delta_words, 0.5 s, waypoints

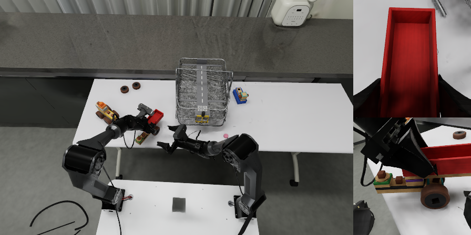R -65 847 416, -88 23 43, 47 16 87, 99. L -147 849 486, 33 82 46, 82 -1 -57, 52. Camera 938, -1 85 53, 100 1 0

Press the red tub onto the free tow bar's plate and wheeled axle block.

R up 3 tipaway 0 open 1 L left 4 down 3 near 5 tipaway 0 close 14
